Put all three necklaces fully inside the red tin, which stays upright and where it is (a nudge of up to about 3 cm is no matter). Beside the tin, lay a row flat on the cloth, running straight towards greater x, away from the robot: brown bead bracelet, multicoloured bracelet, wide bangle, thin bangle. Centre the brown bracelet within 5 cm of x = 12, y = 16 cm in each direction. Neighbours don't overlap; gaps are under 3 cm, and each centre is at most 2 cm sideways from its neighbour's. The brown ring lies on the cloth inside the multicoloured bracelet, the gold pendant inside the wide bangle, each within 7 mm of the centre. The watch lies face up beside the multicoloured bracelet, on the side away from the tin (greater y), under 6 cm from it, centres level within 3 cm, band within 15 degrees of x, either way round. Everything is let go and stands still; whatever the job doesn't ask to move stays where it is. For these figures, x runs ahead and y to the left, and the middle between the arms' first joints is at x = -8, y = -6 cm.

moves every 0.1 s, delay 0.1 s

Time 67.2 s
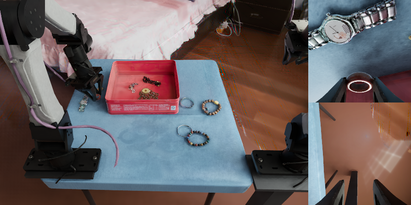C545 R602594385500594533600501496032 L447633392522597493536499593029

L498495500
L498495500
L498495500
L499497500
L499498500
hold
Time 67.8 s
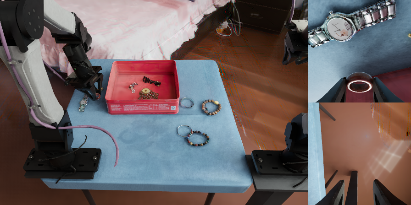C545 R602594385500594533600501496032 L447632391522597493536499593029

hold
L499499502
L500499502
L500499502
L500499502
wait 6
L503501500
L507502499
L507507499
L505512499
L502517499
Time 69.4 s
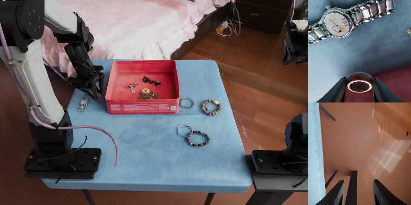C545 R602594385500594533600501496032 L448632392522597495536497593029

L501522497
L501524495
L501525495
L501519496
L501514496
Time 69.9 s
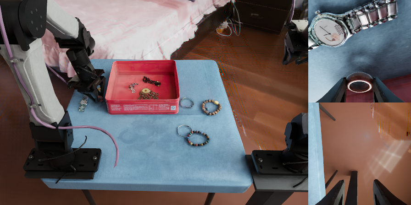C545 R602594385500594533600501496032 L448636392522597495536497593029

L501511496
L501510494
L501510493497500500490
L500510493497500500490
L501509494
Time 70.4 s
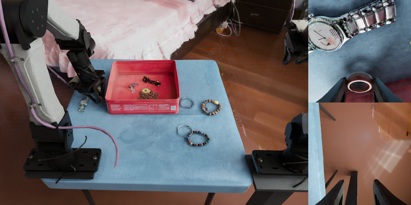C545 R602594385500594533600501496032 L448638392522597495536497593029

L501506496
L501502499
hold
hold
hold
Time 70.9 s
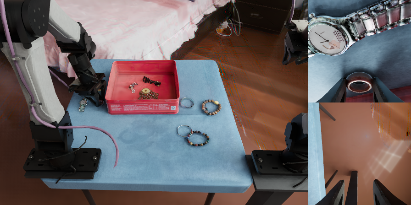C545 R602594385500594533600501496032 L448639391522597494536498593029

hold
L500500500500500500514
L500500500500500500513
L500500499499500500510
hold
hold
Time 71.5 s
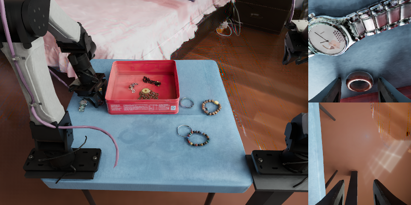C545 R602594385500594533600501496032 L448639391522597493536499593040

hold
L500495500
L500490500
L500483501
L500477503
L500464504
L500454503
L500447501
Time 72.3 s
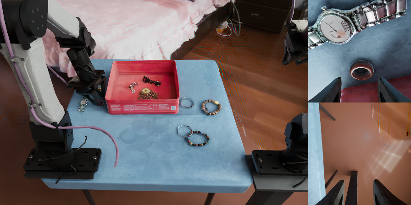C545 R602594385500594533600501496032 L448630392522597493536498593040

L500446498501501500500
L509453489499505501509
L518458483498510501509
L530472477498513501511
L535481475499512501507
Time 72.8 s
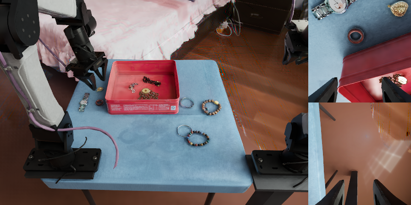C545 R602594385500594533600501496032 L456616389521597491546498589053

L537489475500511501511
L537492477501510501508
L536495478501510501511
L536497478501510501508
L536497479502509501511
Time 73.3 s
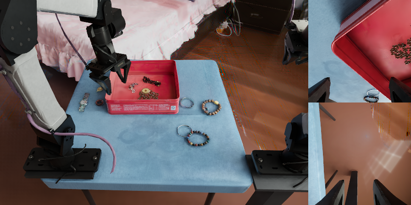C545 R602594385500594533600501496032 L473614379517598487563500578071

L537497480502509501508
L538497483503509500511
L539496486503509500508
L542496488503509499511
L543495489504509499507
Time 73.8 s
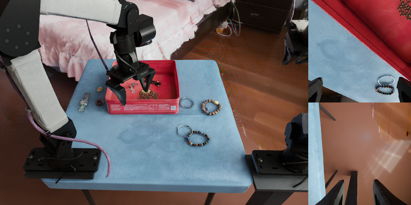C545 R602594385500594533600501496032 L489614369513598484576501566088

L544495488504509499500
L544495488504510499500
L544495488503510498500
L543496487503510498500
L543496486503510499500
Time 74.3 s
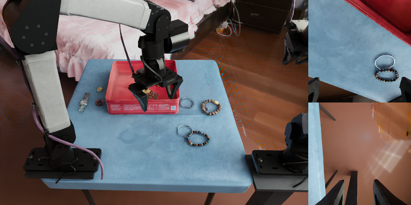C545 R602594385500594533600501496032 L505614362510598483585501553089

L543496485503511499500
L543495485502511499500
L540496484502511500500
L539497483502511500500
L538499482502511501500
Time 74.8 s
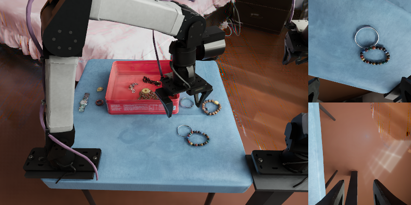C545 R602594385500594533600501496032 L524614354508598484593498538089

L530512486501510501500
L523524490501508501500
L511535497501505501500
L508540501502503499500
L505535503502502498500
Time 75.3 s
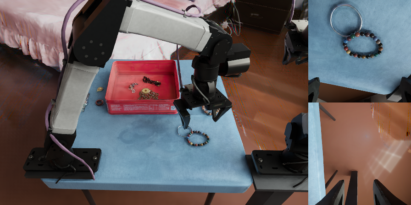C545 R602594385500594533600501496032 L531625349503599483595502530089

L506528503502502497500
L508515504502502496500
L507507503502502496500
L505503503501502497500
L503502502
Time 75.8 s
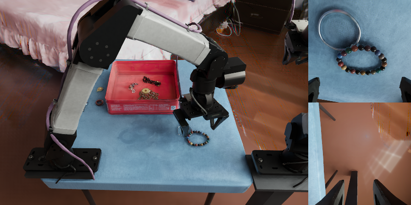C545 R602594385500594533600501496032 L532630350505599484595499530089

L502502502
L501502501
L501502501
hold
hold
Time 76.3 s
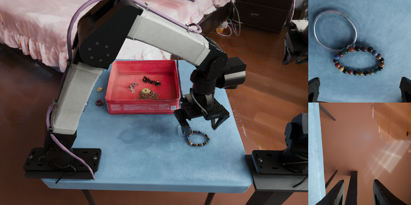C545 R602594385500594533600501496032 L533630350506599484596498528089

hold
hold
L499508499500498501500
L498514498500496501500
L498519499501496501500
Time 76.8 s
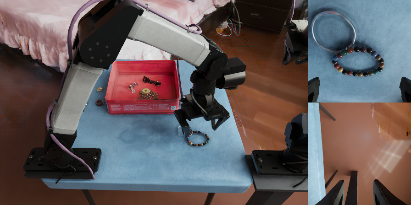C545 R602594385500594533600501496032 L532632350506599484596499528089

L500519499501497500500
L504514500
L505510500
L505507500
L503506499
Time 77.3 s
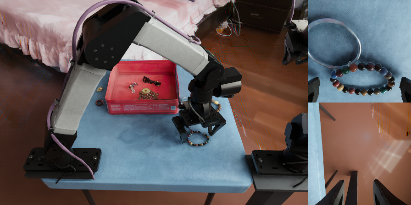C545 R602594385500594533600501496032 L532639350506599485596499529089

L502504499
L501502499
L501501499
L501501499
L501501499
L501501499
L501501499500498500471
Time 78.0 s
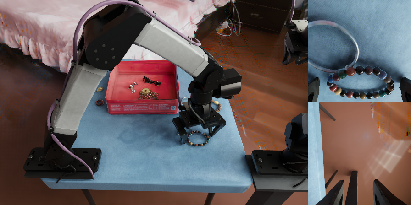C545 R602594385500594533600501496032 L532639350506599485596498529083

L501501499500498500471
L501501499500498500485
hold
hold
hold
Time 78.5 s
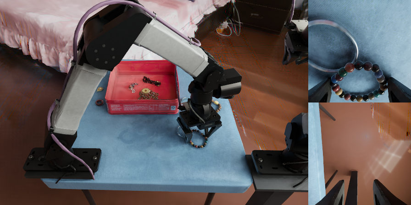C545 R602594385500594533600501496032 L532639350506599485595498530061

L500496499
L500490499
L500483499
L500476499
L501462499
L503448500
L503436500501498497500
L500431500501497498500
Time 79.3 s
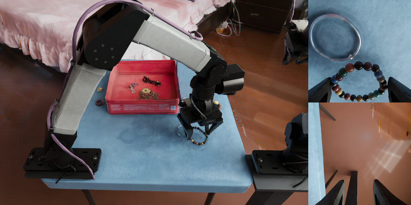C545 R602594385500594533600501496032 L533629350506599485595499531061

L486438504500490499500
L473448509500484500500
L458464514499479501500
L451477520499477501500
L450486521499476501500
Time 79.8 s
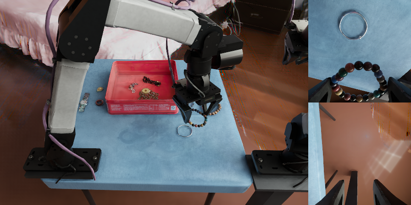C545 R602594385500594533600501496032 L524616354508599486588499547061

L454489521500476500500
L459489521501477498500
L462488523502477496500
L462488524503477496500
L461489524503477496500
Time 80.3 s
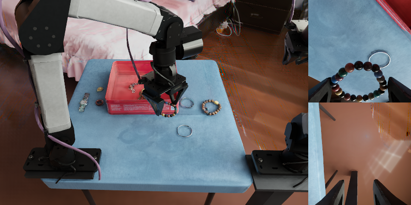C545 R602594385500594533600501496032 L504615362509599488570502571061

L461490523502477497500
L460491523502478497500
L460492522502478497500
L459492522502478497500
L459492521502478498500
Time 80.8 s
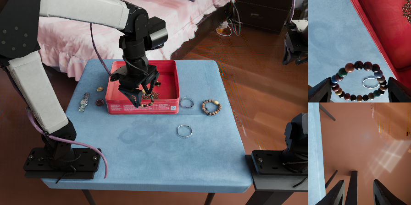C545 R602594385500594533600501496032 L486615371513599492545501589061

L460492521502479498500
L459493520502479498500
L458494520502480499500
L457493519502480499500
L458493519502481499500
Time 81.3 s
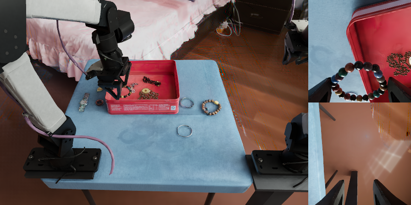C545 R602594385500594533600501496032 L469615380515599497515500599061

L457494518502481499500
L457494518502481499500
L458496517502482499500
L459499518502482499500
L469513515502486499500
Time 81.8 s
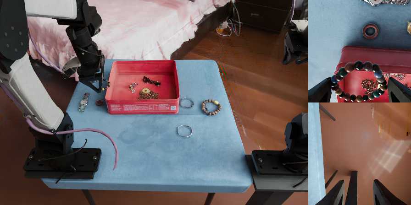C545 R602594385500594533600501496032 L450615388515599503485500599061

L479527513502490499500
L490535508502495500500
L496536507503498499500
L498527510505499499500
L499519512506500499500
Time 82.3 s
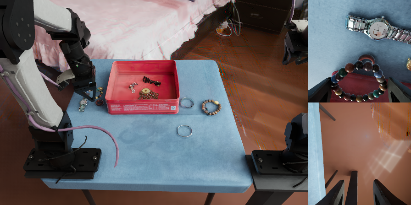C545 R602594385500594533600501496032 L445629388515599500476503597061

L500508512506500499500
L500501510505500499500
L500498507504500499500
L499497504
L499497502
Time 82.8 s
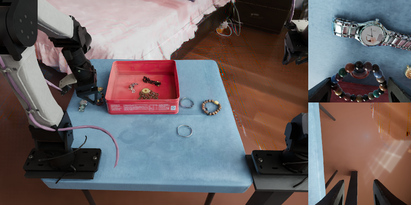C545 R602594385500594533600501496032 L445632391515599505476499597061

L499497501
L500497501
L500497501
L500497501
L500497501
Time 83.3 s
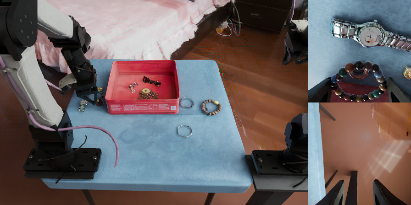C545 R602594385500594533600501496032 L444631391515599505476499597061

L500498501
hold
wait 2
L503503500
L506506500
L507510500
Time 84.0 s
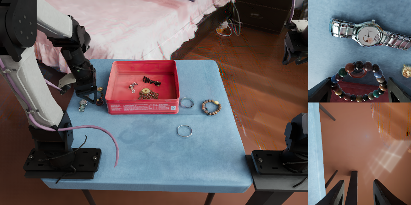C545 R602594385500594533600501496032 L444632391515599506477498597061

L508513501
L507515501
L505517501
L503517501
L503517501
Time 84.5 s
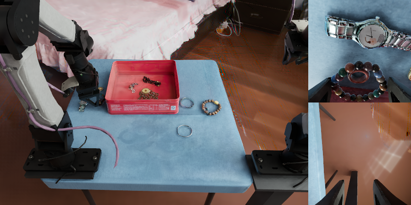C545 R602594385500594533600501496032 L446636391515599506477497597061

L503513502
L503509501
L503506501
L503505500
L503505498
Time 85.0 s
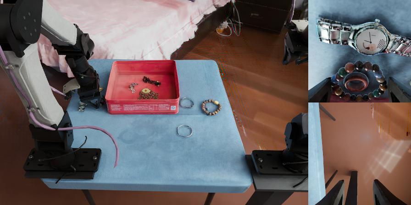C545 R602594385500594533600501496032 L446638392515599507477496597061

L503505498
L502504498
L501503499
hold
hold
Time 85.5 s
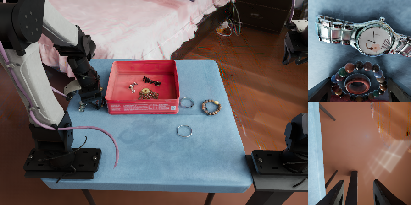C545 R602594385500594533600501496032 L446639391515599506476498597061

hold
hold
L500500499499500500524
L500500499499500500524
L499500500500500500513
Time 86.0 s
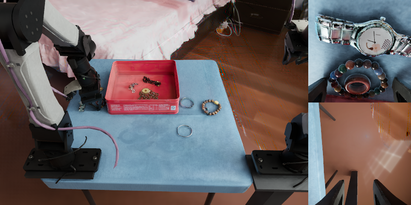C545 R602594385500594533600501496032 L446639391515599506476498597084

hold
hold
hold
L500495500
L500491500
L500484500
